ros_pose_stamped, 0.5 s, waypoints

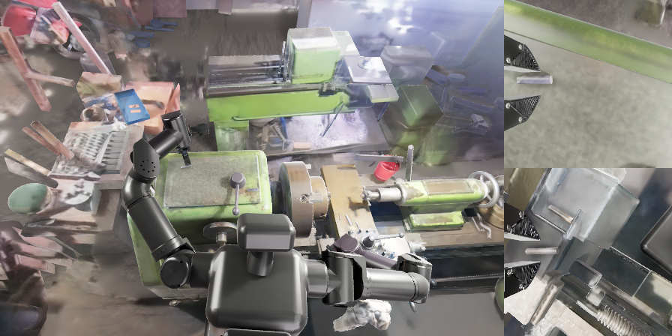R 249 -387 -272, 11 -13 -98, 76 65 0, 26. L 557 365 57, 0 0 -100, -89 -45 0, 28. Camera -200 23 1154, 56 2 -83, 7 -100 2
right_pose: {position: {x: 0.2489, y: -0.3871, z: -0.2723}, orientation: {x: 0.418, y: 0.904, z: -0.036, w: 0.080}}
right_gripper: {position: 0.0260}
left_pose: {position: {x: 0.5572, y: 0.3649, z: 0.0574}, orientation: {x: 0.851, y: -0.526, z: 0.001, w: 0.002}}
left_gripper: {position: 0.0285}

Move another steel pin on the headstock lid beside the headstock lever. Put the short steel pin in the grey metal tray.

right_pose: {position: {x: 0.2507, y: -0.3874, z: -0.2762}, orientation: {x: 0.418, y: 0.904, z: -0.036, w: 0.081}}
right_gripper: {position: 0.0263}
left_pose: {position: {x: 0.5590, y: 0.3738, z: 0.0485}, orientation: {x: 0.853, y: -0.522, z: -0.001, w: -0.002}}
left_gripper: {position: 0.0298}
